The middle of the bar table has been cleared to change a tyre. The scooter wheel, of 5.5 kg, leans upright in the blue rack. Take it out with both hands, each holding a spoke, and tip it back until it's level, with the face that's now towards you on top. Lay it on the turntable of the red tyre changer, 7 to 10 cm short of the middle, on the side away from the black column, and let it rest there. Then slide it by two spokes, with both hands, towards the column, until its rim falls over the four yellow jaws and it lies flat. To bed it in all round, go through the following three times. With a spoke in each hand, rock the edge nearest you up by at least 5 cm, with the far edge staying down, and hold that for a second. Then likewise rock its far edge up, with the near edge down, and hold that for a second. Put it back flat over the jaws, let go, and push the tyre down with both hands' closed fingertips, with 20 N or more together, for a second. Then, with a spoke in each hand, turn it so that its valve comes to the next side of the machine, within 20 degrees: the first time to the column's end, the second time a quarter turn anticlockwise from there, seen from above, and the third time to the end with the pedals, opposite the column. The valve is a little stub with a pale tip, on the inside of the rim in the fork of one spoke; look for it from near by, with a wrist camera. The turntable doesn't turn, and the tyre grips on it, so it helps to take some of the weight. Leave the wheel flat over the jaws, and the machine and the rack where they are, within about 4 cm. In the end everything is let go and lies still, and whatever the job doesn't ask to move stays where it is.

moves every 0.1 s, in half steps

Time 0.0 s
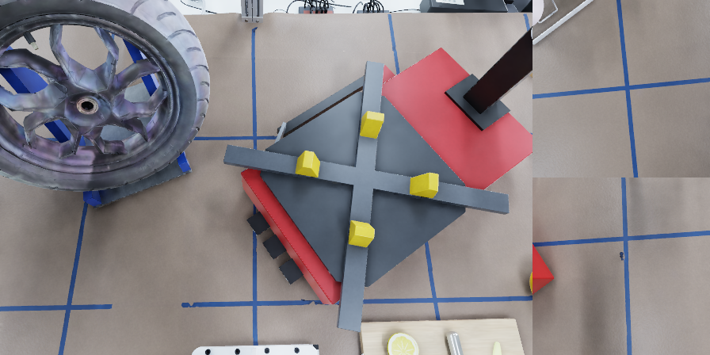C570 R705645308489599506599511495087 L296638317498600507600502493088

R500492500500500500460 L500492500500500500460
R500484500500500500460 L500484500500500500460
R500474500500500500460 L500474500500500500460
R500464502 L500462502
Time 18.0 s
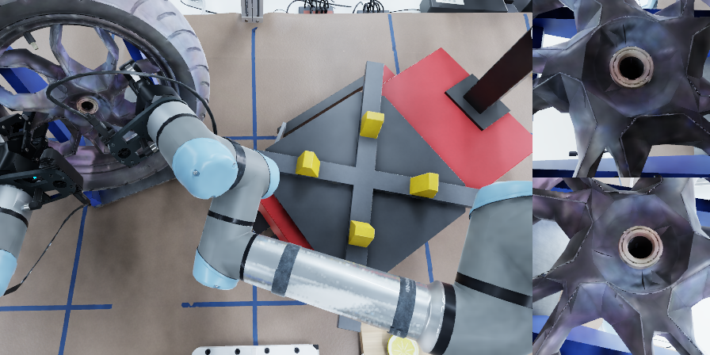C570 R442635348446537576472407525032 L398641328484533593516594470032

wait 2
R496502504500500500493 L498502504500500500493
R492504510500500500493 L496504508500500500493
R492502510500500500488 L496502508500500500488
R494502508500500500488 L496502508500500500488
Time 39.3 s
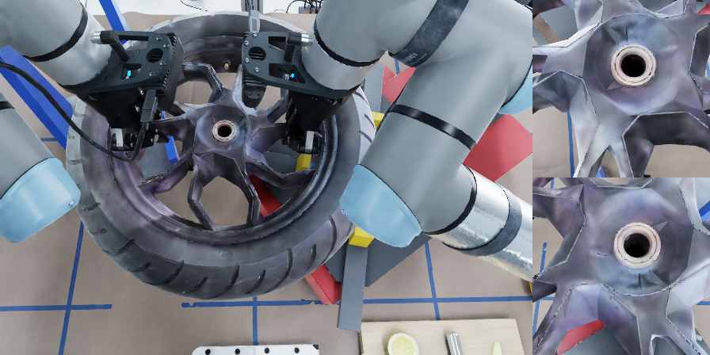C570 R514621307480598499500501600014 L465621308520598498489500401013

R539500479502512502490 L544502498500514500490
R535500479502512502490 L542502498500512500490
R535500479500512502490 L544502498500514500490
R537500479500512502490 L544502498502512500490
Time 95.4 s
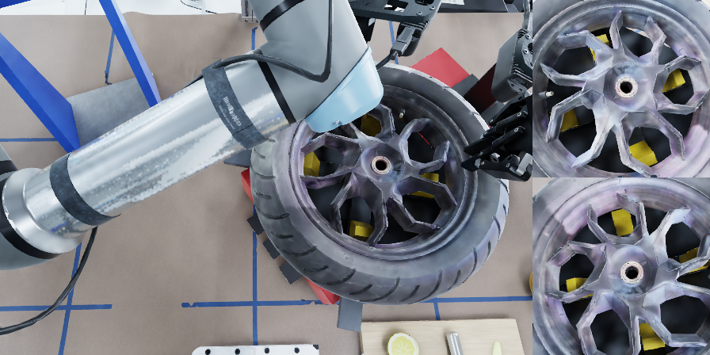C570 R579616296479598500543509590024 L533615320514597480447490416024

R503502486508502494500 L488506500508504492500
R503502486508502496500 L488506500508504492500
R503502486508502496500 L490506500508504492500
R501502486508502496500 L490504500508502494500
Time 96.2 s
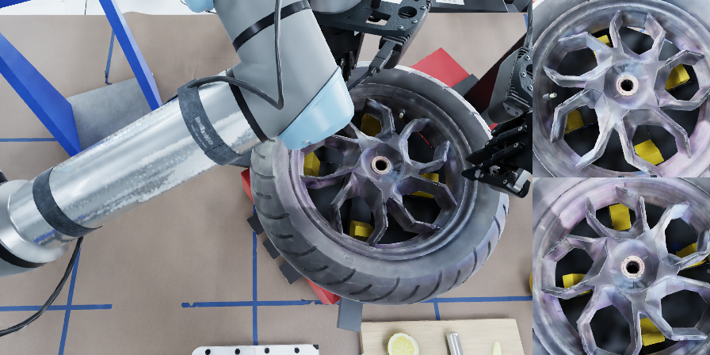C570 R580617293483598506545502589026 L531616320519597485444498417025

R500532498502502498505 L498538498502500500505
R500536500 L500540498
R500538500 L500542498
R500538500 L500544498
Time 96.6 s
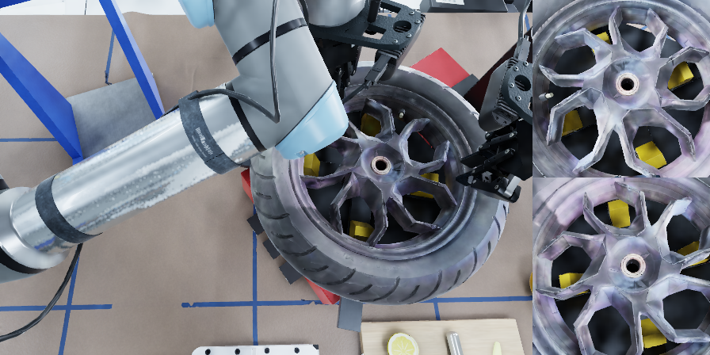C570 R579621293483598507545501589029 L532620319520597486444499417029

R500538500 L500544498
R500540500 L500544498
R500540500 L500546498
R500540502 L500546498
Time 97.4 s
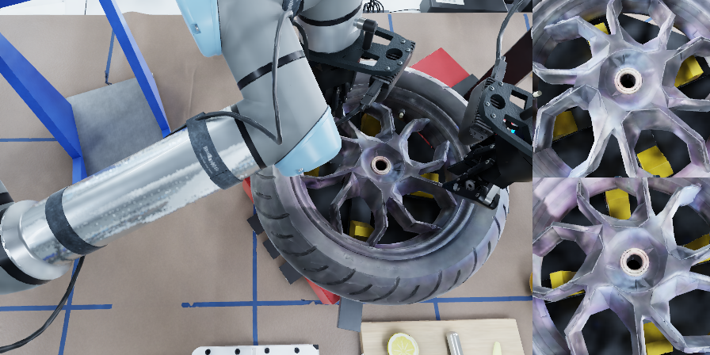C570 R579630293483598507545501589029 L533630318519597486444499417029

R500538500 L500544500
R500540500 L500544498
R500540500 L500546498
R500540500 L500546498
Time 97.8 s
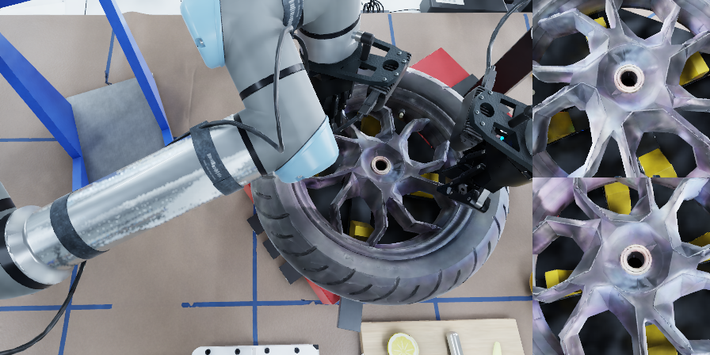C570 R578634293483598507545501589029 L533635318519597486444499417029

R500540500 L500546498
R502538500 L500546498
R502538500 L500544498
R502530500 L498536500
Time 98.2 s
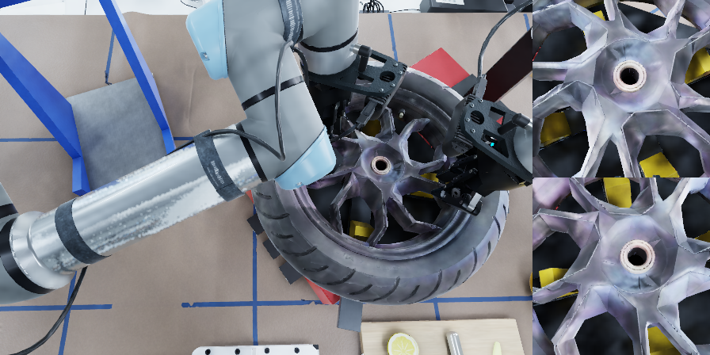C570 R578638293483598507545501589029 L534639318519597486444499417029

R502528502 L498534500
R502528502 L498532500
R500526502 L498530500
R500526500 L498530500
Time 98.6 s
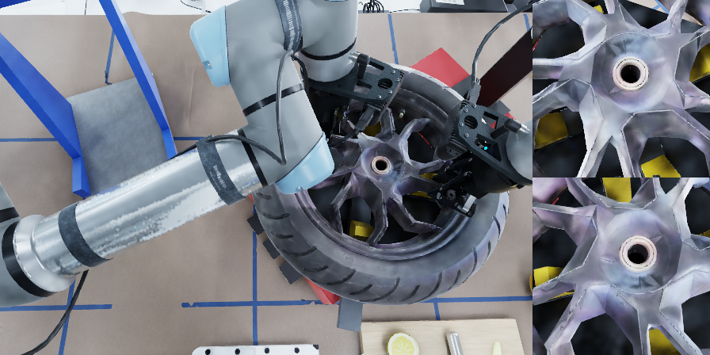C570 R578642293483598507545501589029 L534642317519597486444499417029

R500524500 L498528500
R502522500 L498528500
R502520500 L498526500
R502518500 L496524500
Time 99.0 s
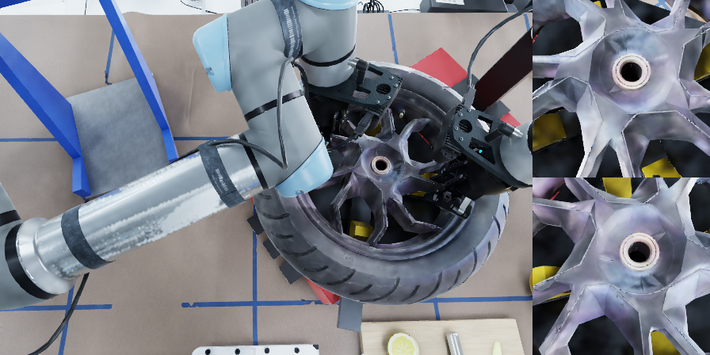C570 R578644293483598507545501589029 L535645317519597486444499417029

R502518500 L496522500
R502516500 L496520500
R502516500 L496520500
R502514500 L496518500
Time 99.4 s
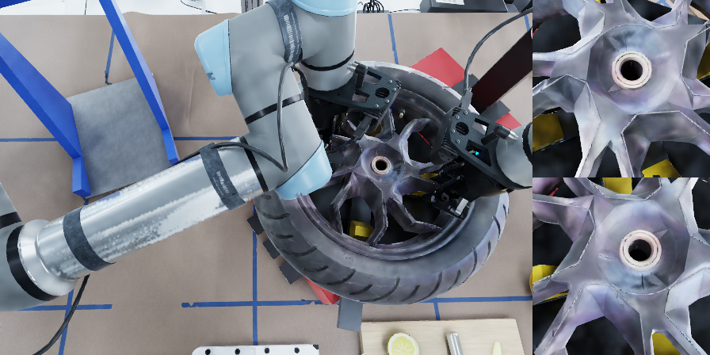C570 R578646293483598507545501589029 L535647317519597486444499417029

R502514500 L496518500
R502512500 L496516500
R502510500 L496514500
R502510500 L496514500
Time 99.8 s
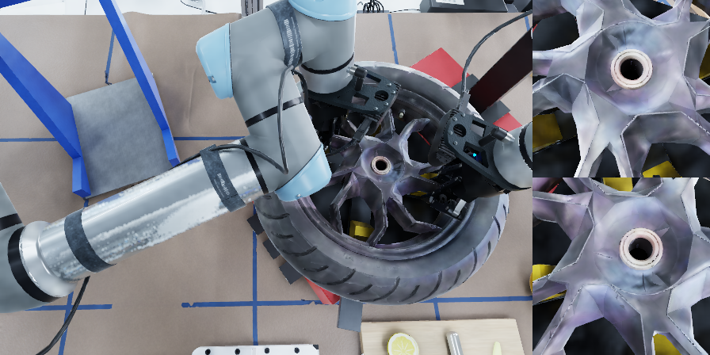C570 R578647293483598507545501589029 L535648317519597486444499417029

R502510500 L496514502
R502510500 L496514502
R504510500 L496514502
R504510500 L496514502
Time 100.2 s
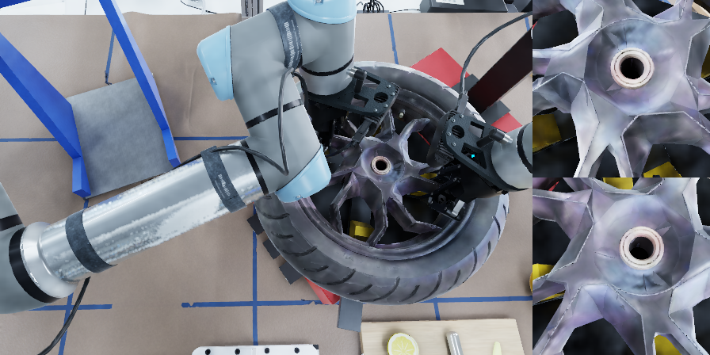C570 R578648293483598507545501589029 L535649317519597486444499417029

R504510500 L496514500
R502510500 L496514500
R502510500 L496514500
R502510500 L494512500
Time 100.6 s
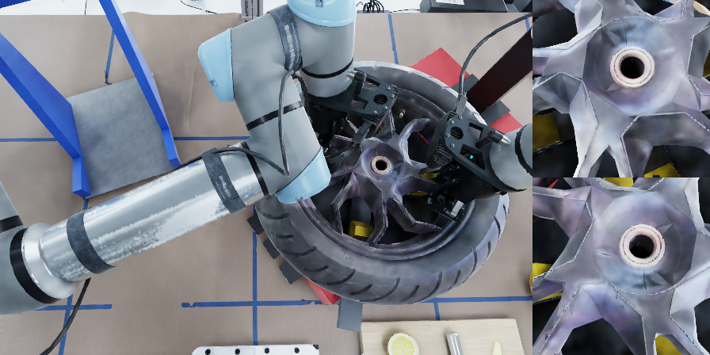C570 R578649293483598507545501589029 L535650317519597486444499417029

R502508500 L494512502
R502506500 L494510502
R502504500 L494508502
R502504500 L496506502
R504502500 L496506502
R502502500 L496506502
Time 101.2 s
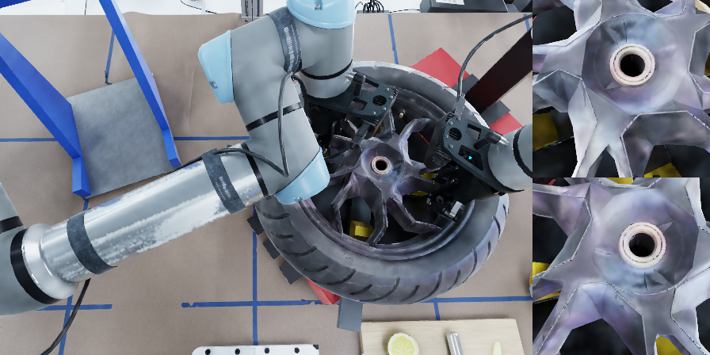C570 R578649293484598507545501589029 L535651317519597486444499417029

L496504502
hold
hold
hold
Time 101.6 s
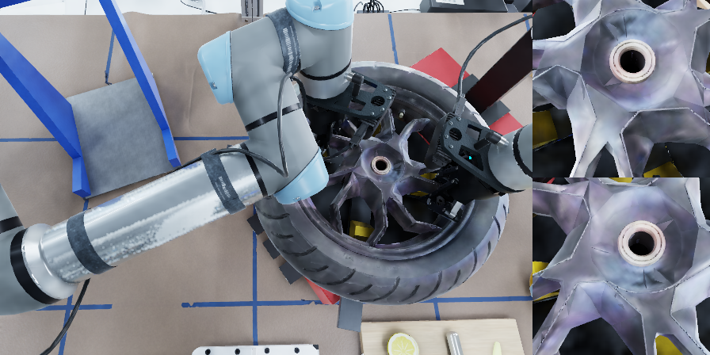C570 R578650293484598507545501589029 L535652317519597486444499417029

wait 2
R500500502500500502495 L500496500502500500495
R500502504502500504495 L500494500504500502495
R498504504504500504495 L502492502504500502495
R500504506506500504490 L502492500506500504490
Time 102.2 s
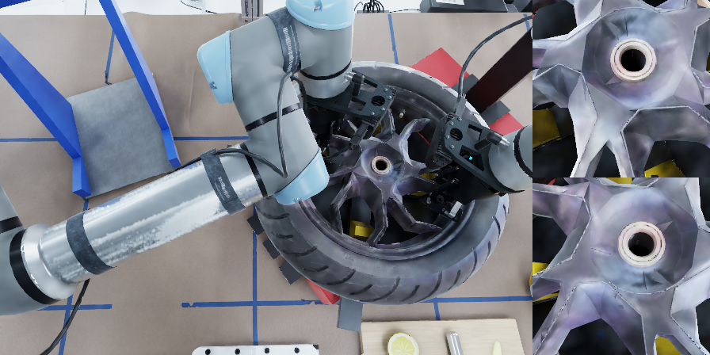C570 R578650293483598508545501589026 L534651317519597487445499417027

R500506504504500504495 L502496500504500502494
R500506502 L504498498
R500504502502500502493 L504496498502502500493
R500500500 L504496498
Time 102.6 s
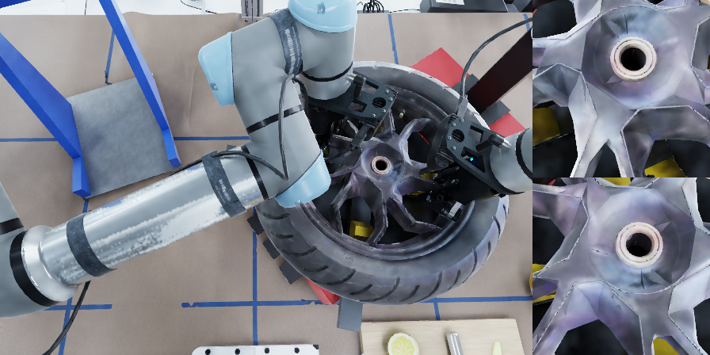C570 R578650294481598509545500589020 L534651317518598489445500417020

R500500500500500500494 L504496498500500500494
R500498500500500500493 L504496498500500500494
L504496498500500500495
L504496498
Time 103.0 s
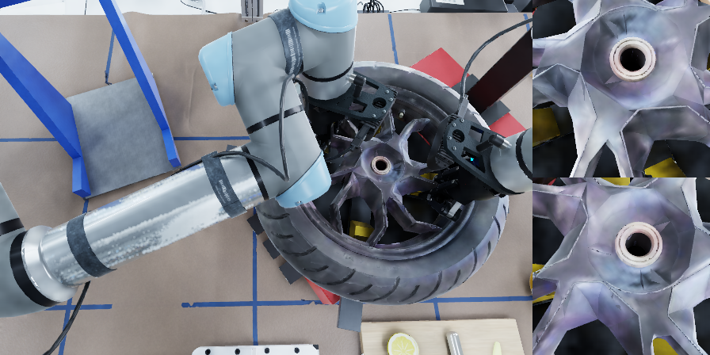C570 R578650294481598510545500589015 L534651317517598489444500417015

L504496498
L504498498
R500498500500500500486 L502498498500500500486
R500500500500500500486 L500500500500500500486
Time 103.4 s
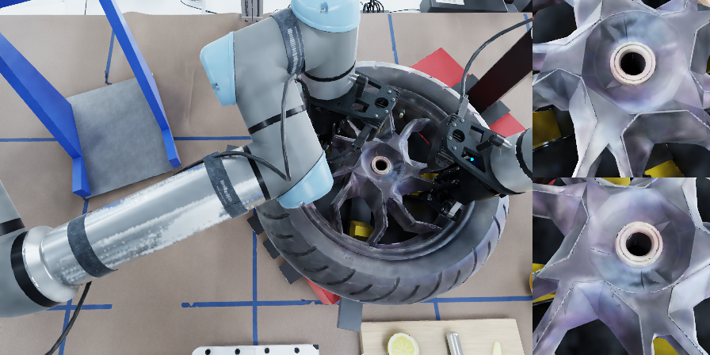C570 R578650294481598509545500589014 L535650317518598489444500417014

R500500500500500500486 L498500500500500500486
hold
L498502500500500500487
L498502500500500500487
R494498508 L498496508500500500487
R491494514 L499490514
R487492518 L499486518
R487492518 L499486518
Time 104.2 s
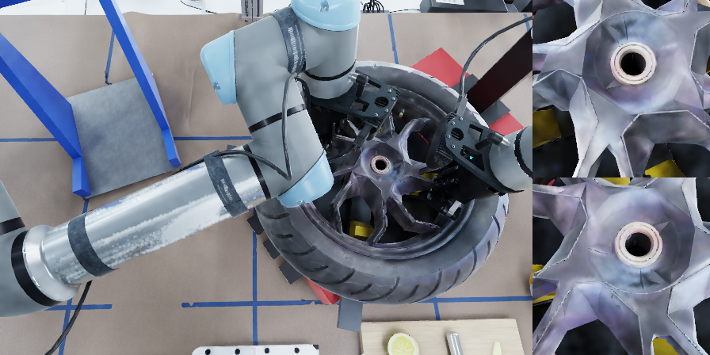C570 R578650294482598509545501589014 L535650317517598488444500417013

R500500500 L500500500
hold
R500510500 L498510500
R500520500 L498520500
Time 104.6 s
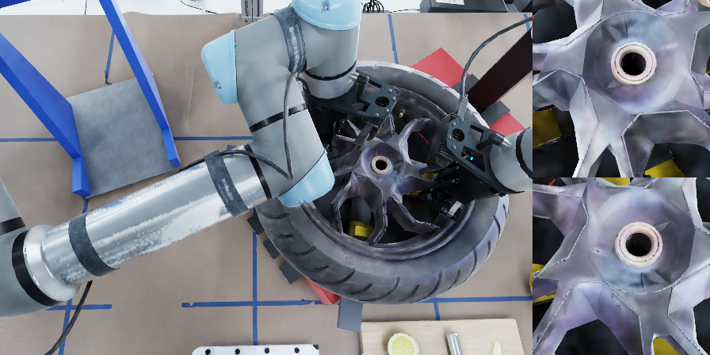C570 R578650294481598509545500589014 L535650317517598488444500417013

R500520500 L500530500
R500518500 L500530500
R502526500 L498526500
R502536500 L496536500
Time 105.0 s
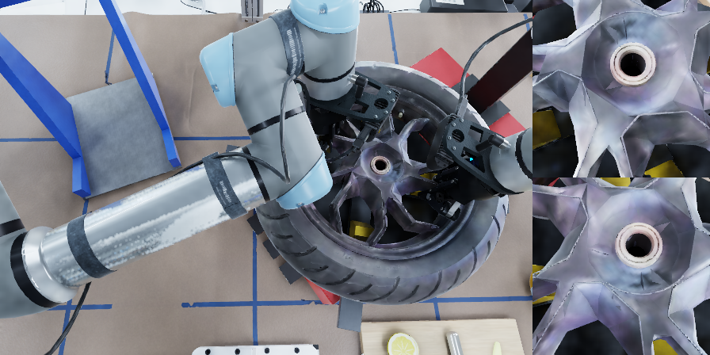C570 R577650294481598510545500589014 L535650317518598489444501417013

R504534498 L500536504
R504544498 L500546504
R504544498 L498542504
R506540498 L498552504
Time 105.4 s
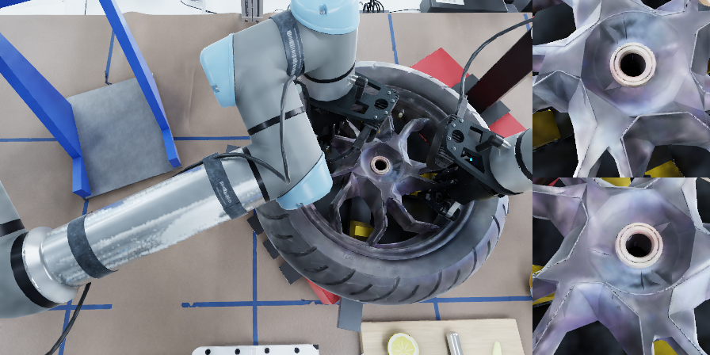C570 R577651294480598510545500589014 L535651317518598489444501417013

R506552498 L498562504
R506560498 L496570504
R506558498 L496570504
R506558498 L496572504
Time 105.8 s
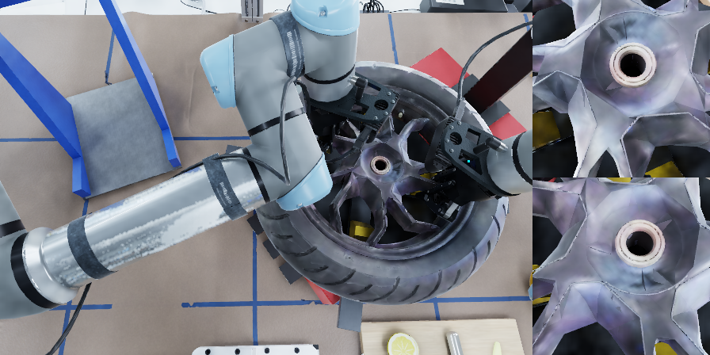C570 R577653294480597510545500589014 L535651317518598489444501417013

R506548498 L496572504
R506534496 L496570504
R506534496 L496570506
R506534496 L496570506
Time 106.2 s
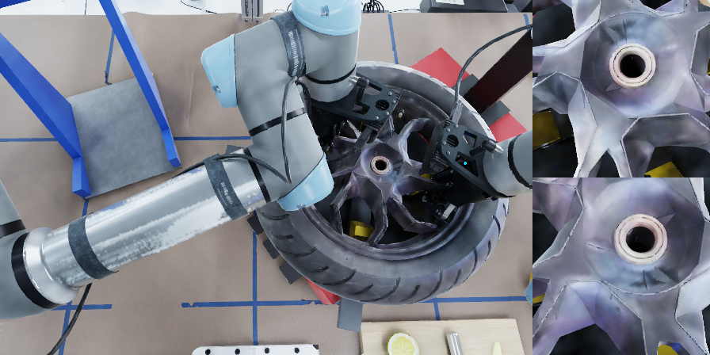C570 R577654294480597510545500589014 L535651317518598489444501417013

R506532496 L496572506
R506530496 L496574506
R506528496 L496574506
R508524496 L496572506
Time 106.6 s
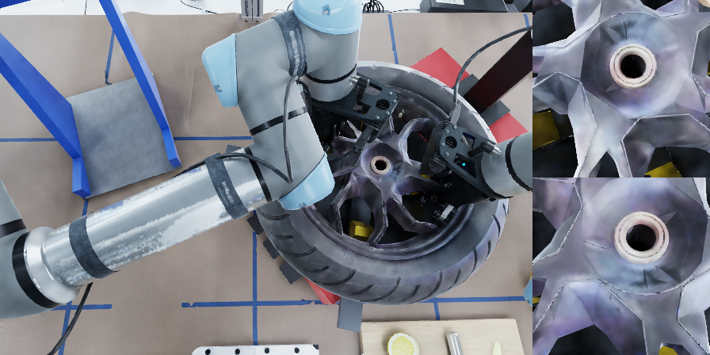C570 R577655295480597511545500589013 L535651317517598489445500417013

R508524496 L496572506
R508524496 L496572506
R508524496 L492566508
R508524496496502496490 L492566508
